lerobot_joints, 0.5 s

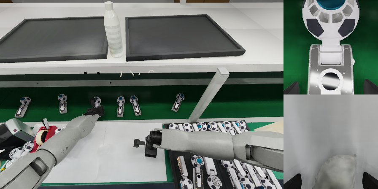R joints -48 -30 98 90 -29 -54 19, 398 15 13, 0 15 -99, 100 -9 -1, 68. L joints 27 39 -51 -59 72 12 -22, 692 409 14, 69 16 -70, 22 -97 0, 70. Torso joints -170. Base. Camera 160 59 862, 63 0 -78, 0 -100 0
{"right_j1.pos": -48.0, "right_j2.pos": -29.5, "right_j3.pos": 98.5, "right_j4.pos": 89.9, "right_j5.pos": -28.8, "right_j6.pos": -54.2, "right_j7.pos": 19.0, "right_grip.pos": 75, "left_j1.pos": 26.8, "left_j2.pos": 39.2, "left_j3.pos": -51.0, "left_j4.pos": -58.8, "left_j5.pos": 72.0, "left_j6.pos": 12.0, "left_j7.pos": -22.5, "left_grip.pos": 78, "t1.pos": -170.0, "forward.pos": 0.0, "left.pos": 0.0, "turn_left.pos": 0.0}

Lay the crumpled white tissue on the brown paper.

{"right_j1.pos": -46.5, "right_j2.pos": -29.7, "right_j3.pos": 96.9, "right_j4.pos": 89.6, "right_j5.pos": -26.2, "right_j6.pos": -54.2, "right_j7.pos": 19.7, "right_grip.pos": 63, "left_j1.pos": 22.9, "left_j2.pos": 45.3, "left_j3.pos": -48.5, "left_j4.pos": -73.1, "left_j5.pos": 75.5, "left_j6.pos": 14.4, "left_j7.pos": -29.8, "left_grip.pos": 78, "t1.pos": -170.0, "forward.pos": 0.0, "left.pos": 0.0, "turn_left.pos": 0.0}
